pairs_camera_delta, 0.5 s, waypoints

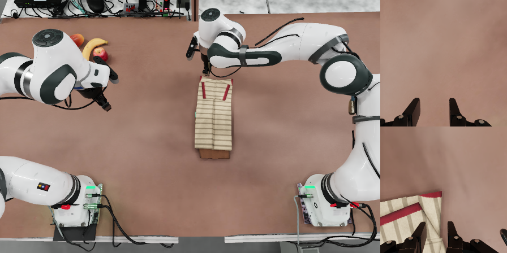R 91 -275 1133, 5 34 94, 29 -91 31, 30. L -328 -84 870, 2 36 93, 68 68 -28, 39. Camera 1036, -2 -36 -93

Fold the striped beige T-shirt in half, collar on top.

R: position x=-15 y=+18 z=+58 rotation rx=-1.5 ry=-0.1 rz=+4.6 | L: grip=+1
